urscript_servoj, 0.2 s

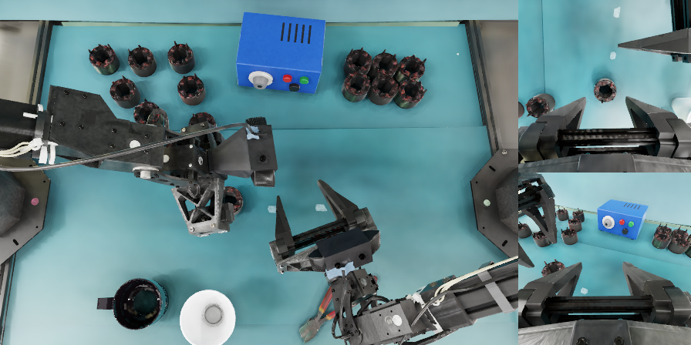R joints 29 29 23 106 -85 -38, 2 -63 91, 91 33 -24, 34 -94 1, 64. L joints 1 6 25 0 40 -7, 9 53 92, 1 -32 -95, -99 -13 3, 63. Camera -129 3 677, 28 0 -96, 0 -100 0
servoj([0.5122, 0.5058, 0.4036, 1.8471, -1.4772, -0.6663]) # right
rq_move(0) # right
servoj([0.0218, 0.0998, 0.4342, 0.0053, 0.7055, -0.1249]) # left
rq_move(4) # left

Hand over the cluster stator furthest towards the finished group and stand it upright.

servoj([0.0199, 0.2040, 0.2534, -0.0010, 0.9711, -0.1406]) # left
rq_move(0) # left
